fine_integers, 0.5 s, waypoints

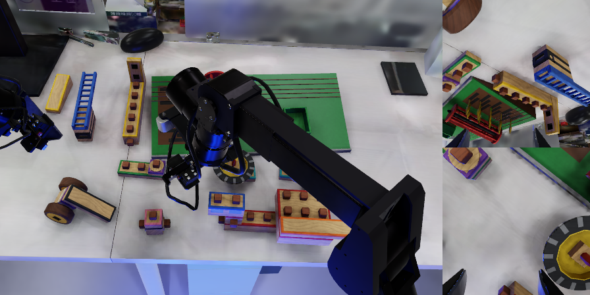R 358 37 94, 13 14 -98, 68 -73 -1, 52. L 386 307 155, 37 -33 -87, 67 75 0, 46. Camera -10 8 700, 57 0 -82, 7 -100 5
35811,3749,9379,-28378,-11114,-2715,5226,38567,30728,15478,9407,24722,-2552,4598

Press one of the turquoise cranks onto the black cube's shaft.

30656,8923,8885,-22658,-19376,-2533,5376,38583,31807,15512,9048,24810,-2448,4648
